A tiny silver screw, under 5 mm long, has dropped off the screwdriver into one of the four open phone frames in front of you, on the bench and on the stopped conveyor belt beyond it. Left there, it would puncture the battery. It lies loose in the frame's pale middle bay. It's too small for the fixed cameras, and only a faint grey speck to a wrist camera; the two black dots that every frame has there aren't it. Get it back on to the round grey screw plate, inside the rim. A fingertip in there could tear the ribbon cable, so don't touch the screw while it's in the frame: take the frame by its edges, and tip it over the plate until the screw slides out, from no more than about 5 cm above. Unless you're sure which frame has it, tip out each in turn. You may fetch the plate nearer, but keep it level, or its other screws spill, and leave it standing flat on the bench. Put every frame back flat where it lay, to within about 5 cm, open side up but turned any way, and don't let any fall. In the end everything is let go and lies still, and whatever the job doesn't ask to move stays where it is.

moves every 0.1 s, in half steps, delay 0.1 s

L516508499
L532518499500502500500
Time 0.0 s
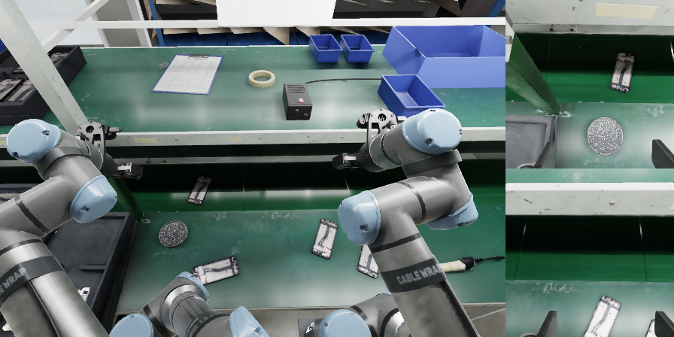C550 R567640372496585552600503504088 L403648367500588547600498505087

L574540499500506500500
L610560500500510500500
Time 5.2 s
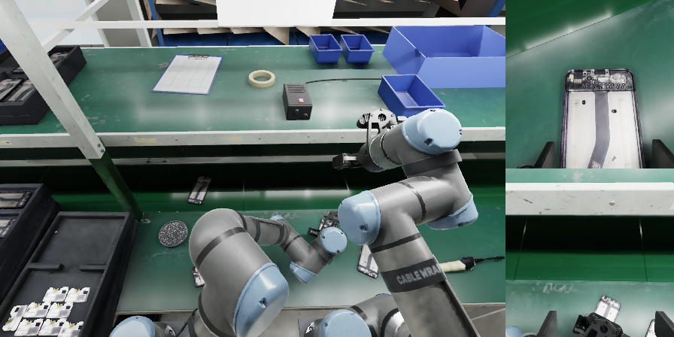C550 R567640372496585552600503504088 L572748372520586546592500460087

hold
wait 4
L500500500498500500474
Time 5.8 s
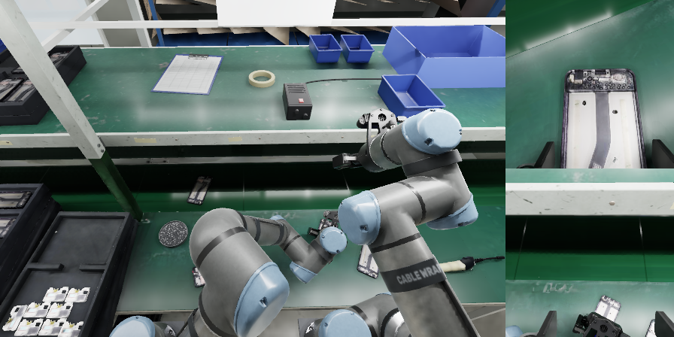C550 R567640372496585552600503504088 L572749372520586546592500460087

L500500500498500500474
L500500500498500500474
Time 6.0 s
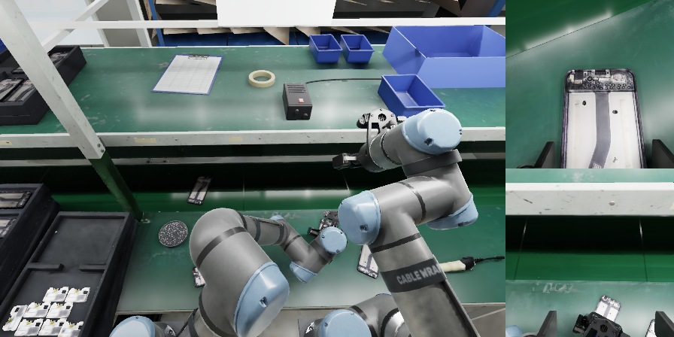C550 R567640372496585552600503504088 L572749372520586546592500460087

hold
L500498500500500500486
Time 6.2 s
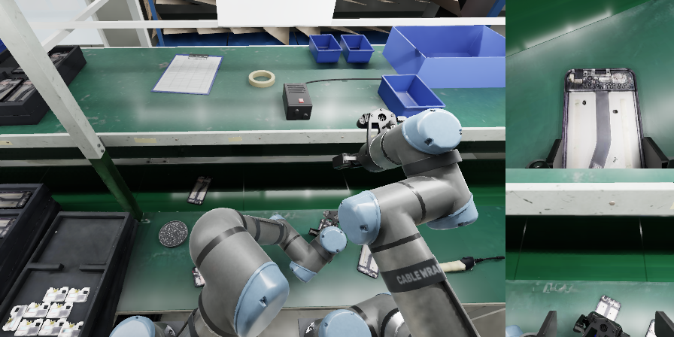C550 R567640372496585552600503504088 L572749372520587546592500460074

L500498500500500500488
L500482500500498500488
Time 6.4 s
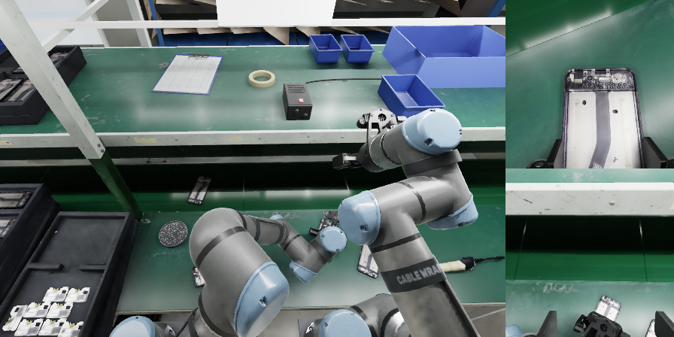C550 R567640372496585552600503504088 L572749372520587546592500460074

L498466500500498500488
L500450502
L500440502
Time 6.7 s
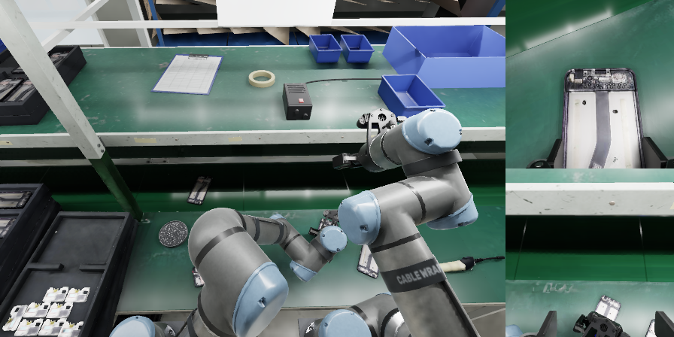C550 R567640372496585552600503504088 L572747372519587545592500461074

L500450502
L500464500
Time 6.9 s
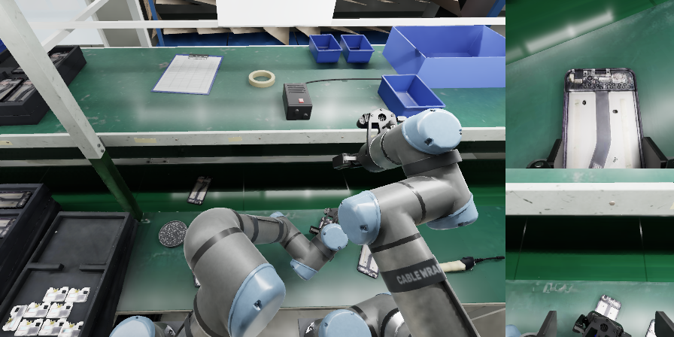C550 R567640372496585552600503504088 L572743372519587545592500461074

L500478500
L500488500
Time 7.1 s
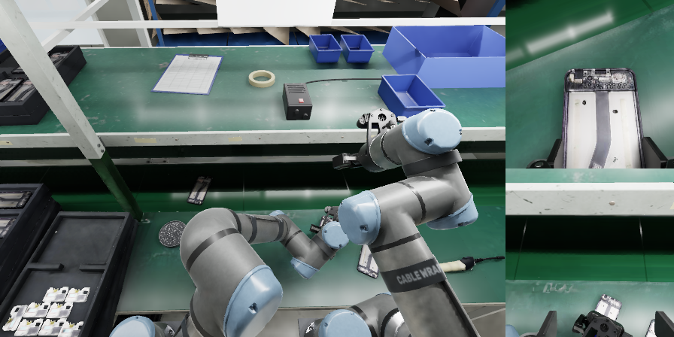C550 R567640372496585552600503504088 L572741372519587545592500461074

L500494500
hold
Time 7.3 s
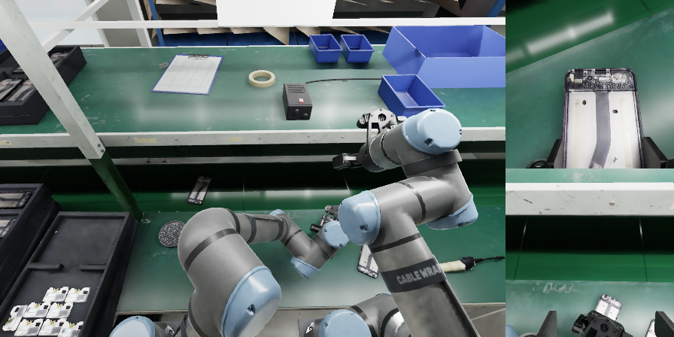C550 R567640372496585552600503504088 L572740373519587546592500461074

hold
hold
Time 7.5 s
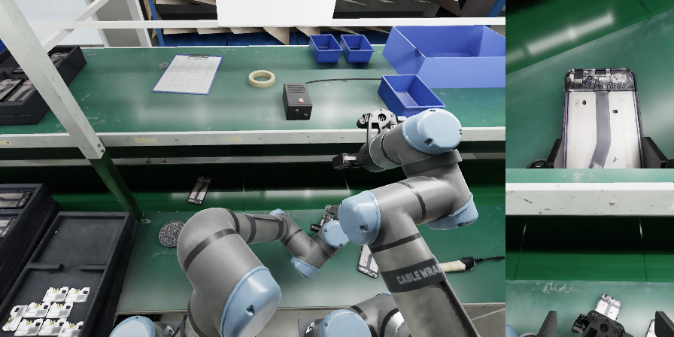C550 R567640372496585552600503504088 L572740373519587546592500461074

hold
hold
L500504500
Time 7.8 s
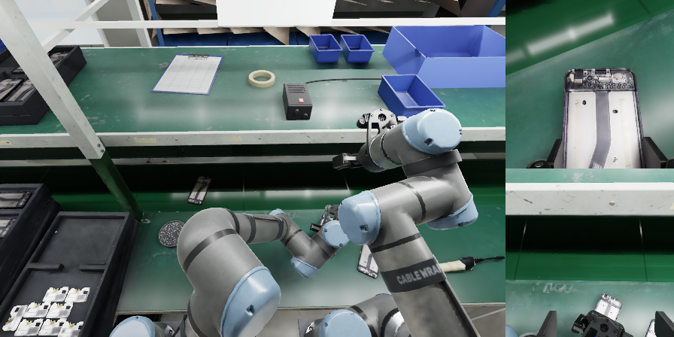C550 R567640372496585552600503504088 L572740373520587546592500461074

L500504500
L500504500
hold
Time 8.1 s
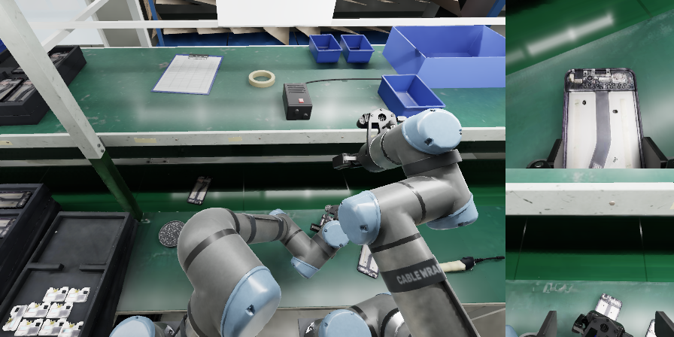C550 R567640372496585552600503504088 L572740373520587546592500461074

hold
hold
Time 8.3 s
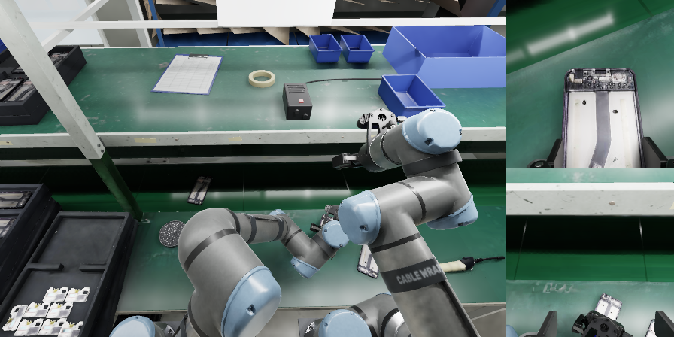C550 R567640372496585552600503504088 L572741373519587546592500461074

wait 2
L486498499500496500490
L472498498500492500490
L438496494500480500490
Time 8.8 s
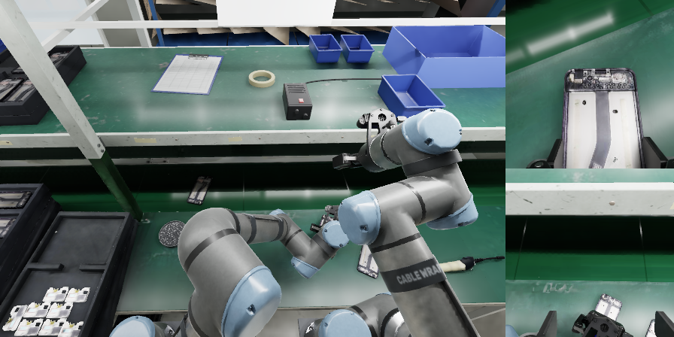C550 R567640372496585552600503504088 L571741372519587546592500461074

L406494496502470500490
L368492492502456500490
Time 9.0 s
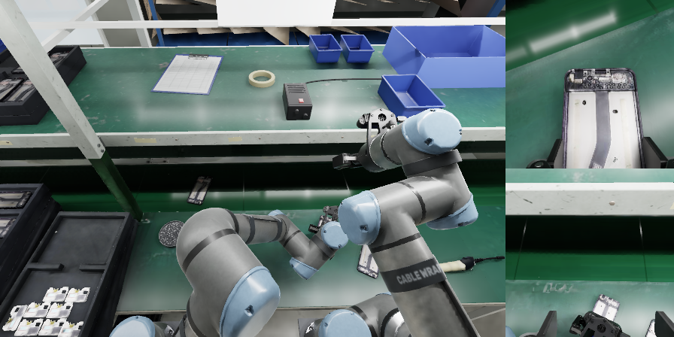C550 R567640372496585552600503504088 L568741372517587546594500465074

L336490489502444500490
L314490487502436500490
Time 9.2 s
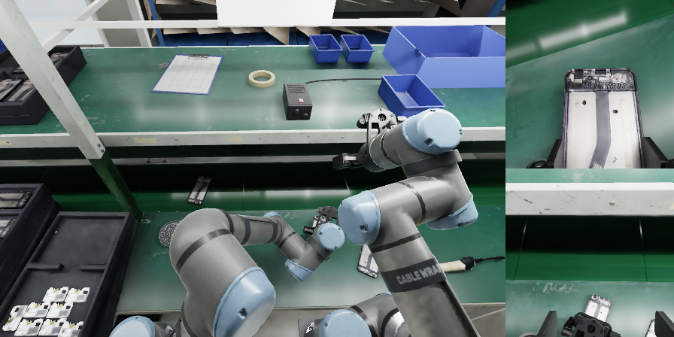C550 R567640372496585552600503504088 L559741372512587548597500474074

L300488486500432498490
L292490486500430500490
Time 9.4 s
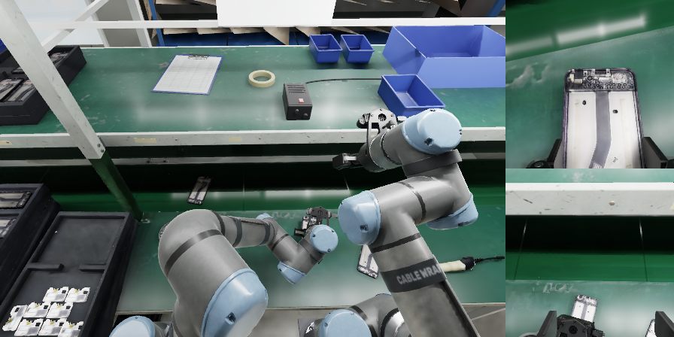C550 R567640372496585552600503504088 L548740371506587549599501487074

L288490485500430500490
L287490483500428500490
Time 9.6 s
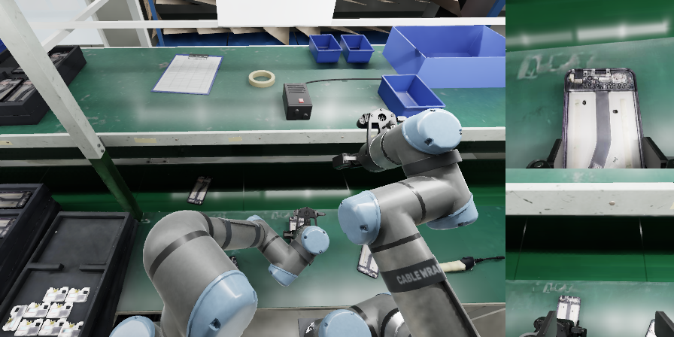C550 R567640372496585552600503504088 L536739370499587549600500502074

L285490483502428500490
L285490481502428500490
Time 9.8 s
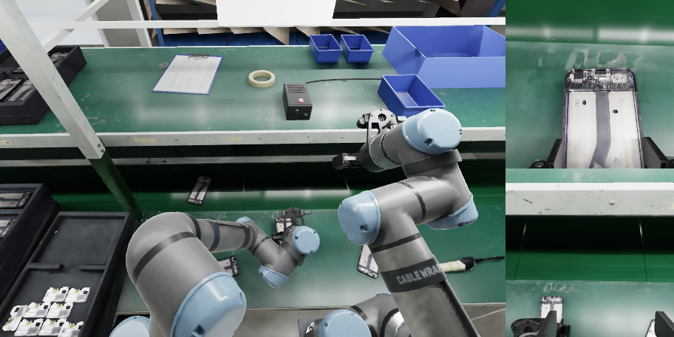C550 R567640372496585552600503504088 L523739369491587549599500516074

L285490481502428500490
L287490481502428500490
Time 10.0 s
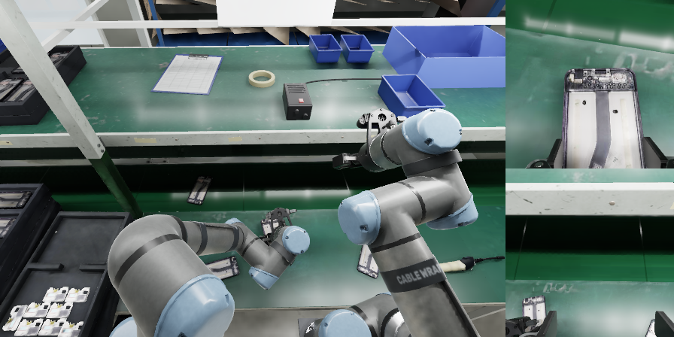C550 R567640372496585552600503504088 L511738368484587547595500531074

L287490481500428500490
L287490481498428498490
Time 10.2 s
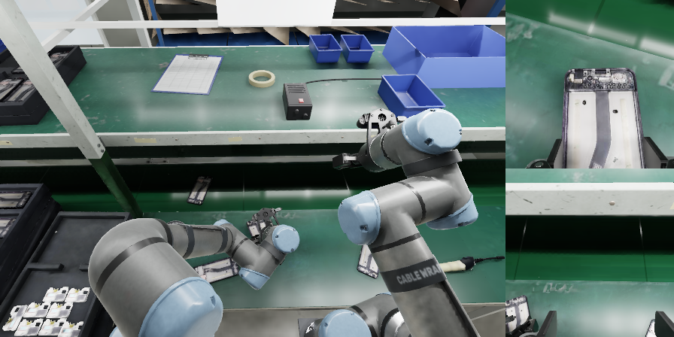C550 R567640372496585552600503504088 L498738367477587544589500545074

L287490479498428498490
L289492479495428493490
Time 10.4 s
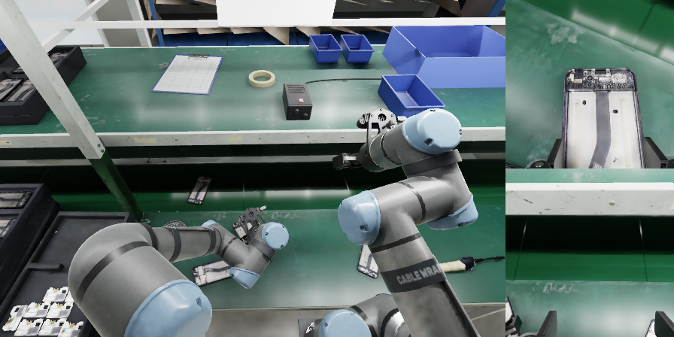C550 R567640372496585552600503504088 L485737366471587540582500557074

L289492477491428491490
L297494478487430485490
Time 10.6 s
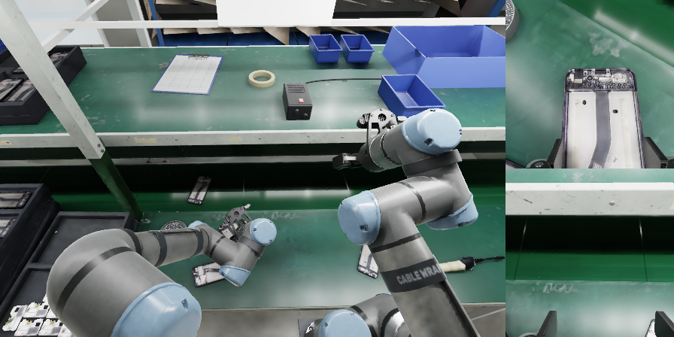C550 R567640372496585552600503504088 L473737365467588535573500569074

L305494477486434481490
L329494479486442479490
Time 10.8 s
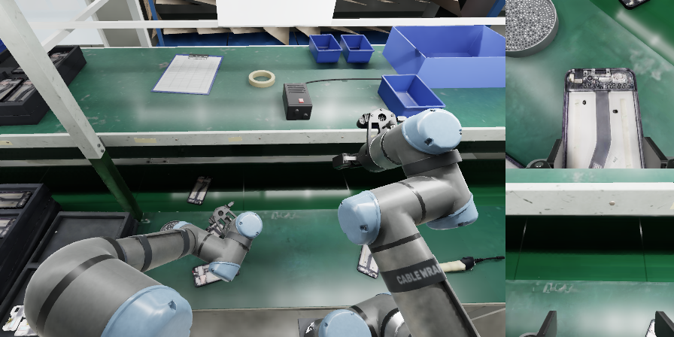C550 R567640372496585552600503504088 L460736364465590527562500579074

L351496481486448477490
L385496486488460479490
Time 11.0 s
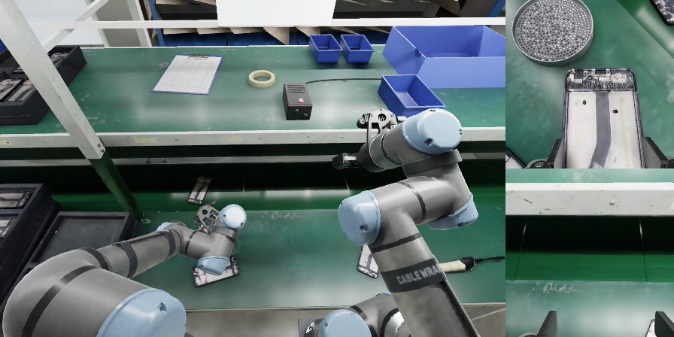C550 R567640372496585552600503504088 L450736363467592520552500585074

L413498488491470483490
L445498491495480488490
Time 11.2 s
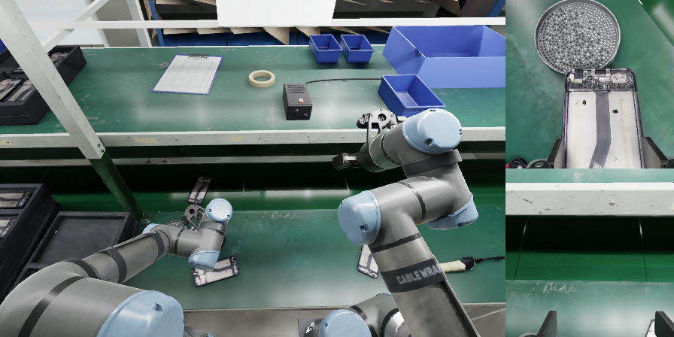C550 R567640372496585552600503504088 L444736362469594515545500589074

L466500495497488494490
L482500496498494496490
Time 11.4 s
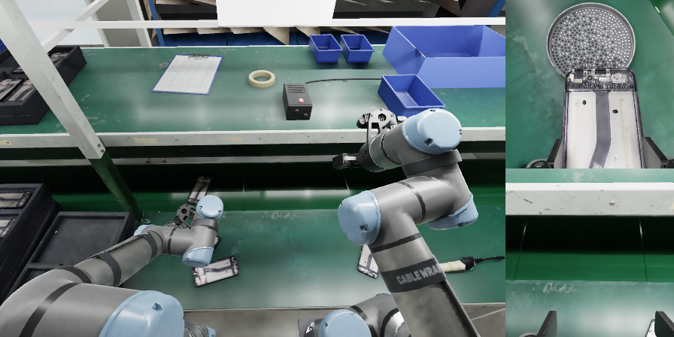C550 R567640372496585552600503504088 L440736362471595513541500591074

L490500497
L494500497
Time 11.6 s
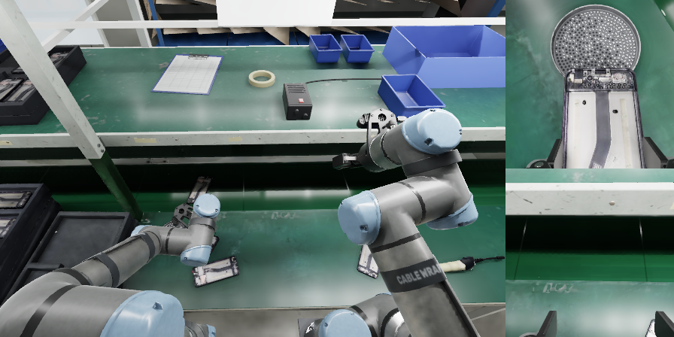C550 R567640372496585552600503504088 L440736362471595512541500591074

hold
hold
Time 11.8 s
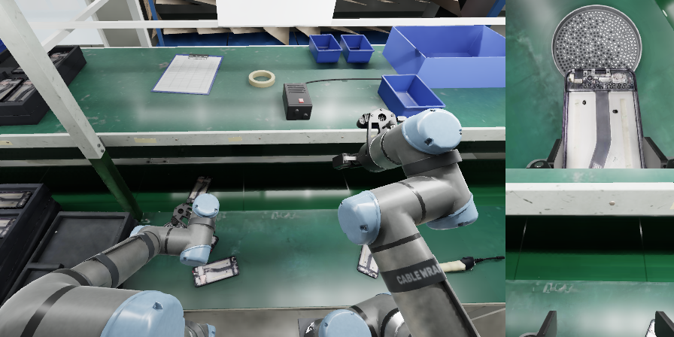C550 R567640372496585552600503504088 L439736362472595512540500591074

hold
hold
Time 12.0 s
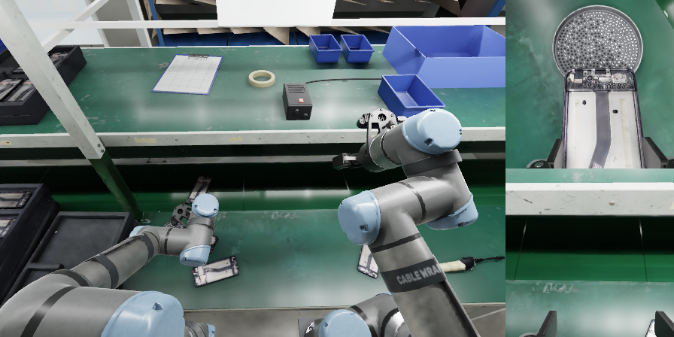C550 R567640372496585552600503504088 L439736361472595512540500592074

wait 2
L496496502497500494490
L490494501493500485490
L480486502487500471490
L472480503482498458490
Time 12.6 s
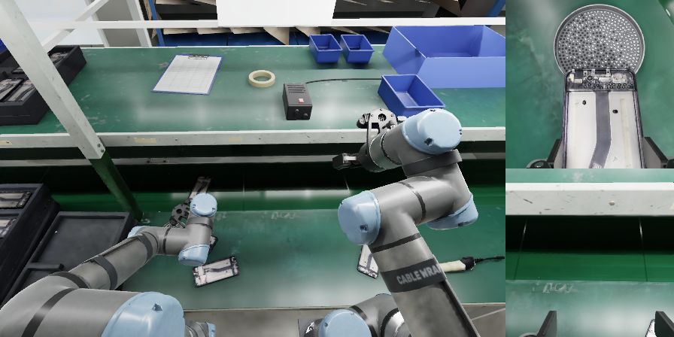C550 R567640372496585552600503504088 L438736361475596510540501592074

L467474507478498450490
L467472509477498446490
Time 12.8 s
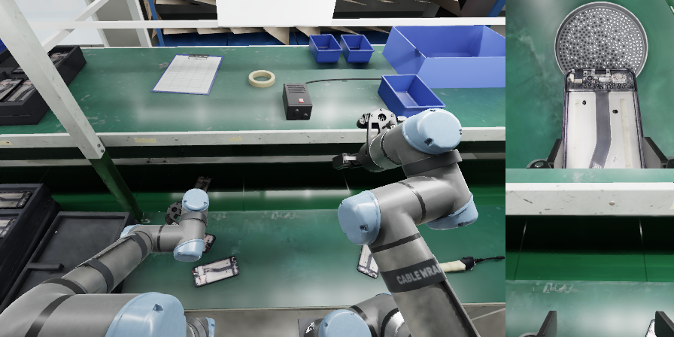C550 R567640372496585552600503504088 L437735361484598506540501592074

L471470511479500446490
L475470512479500446490
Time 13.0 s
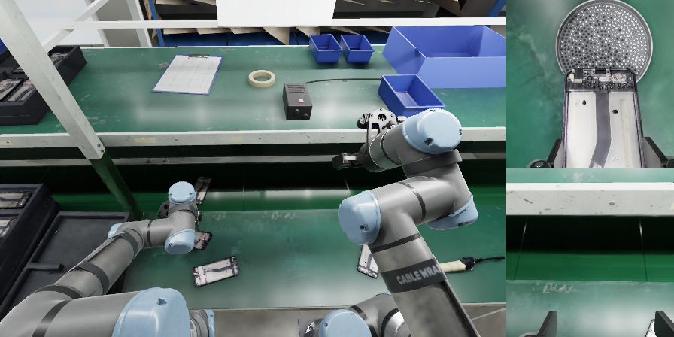C550 R567640372496585552600503504088 L435733362495600501540501592074

L477470512480500450490
L479472510482500452490
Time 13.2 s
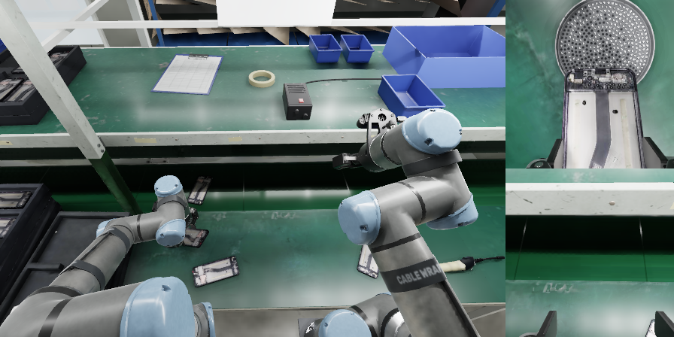C550 R567640372496585552600503504088 L433731363506600496540501592074

L481476510482500458490
L483478509483500460490
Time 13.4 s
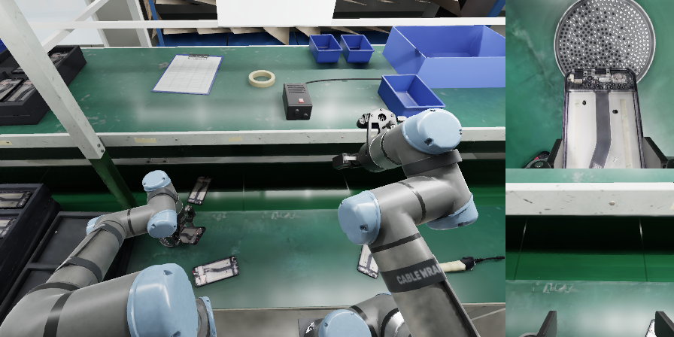C550 R567640372496585552600503504088 L432730363516599493540501592074

L483480509485500467490
L485482509487500469490
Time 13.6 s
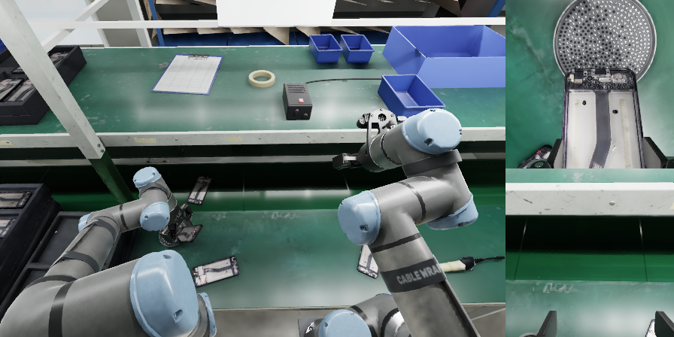C550 R567640372496585552600503504088 L431729363523597489540501591074

L487486507490498473490
L489488507490498477490
